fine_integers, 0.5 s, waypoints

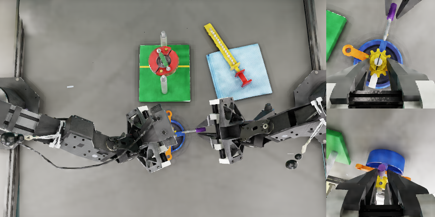R -64 -100 71, 11 58 -81, -96 -15 -24, 10. L -73 -7 72, 23 -60 -77, -93 -37 1, 23. Camera -152 -14 805, 20 2 -98, -1 -100 -3
-6400,-9955,7139,-19995,15843,3846,976,-7343,-703,7241,21846,-14719,7834,2317

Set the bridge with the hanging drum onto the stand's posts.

-6661,-8087,7444,-19963,15782,3901,0,-7436,-663,7229,21844,-14794,7863,0
